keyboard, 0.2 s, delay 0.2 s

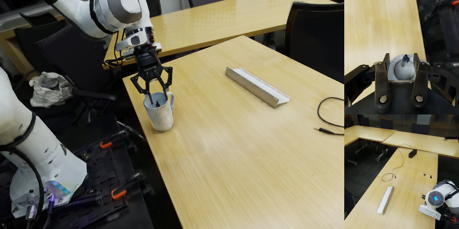R -119 409 540, 10 88 -45, -98 0 -22, 44. Camera 556, -12 66 74, 98 18 0

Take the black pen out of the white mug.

-
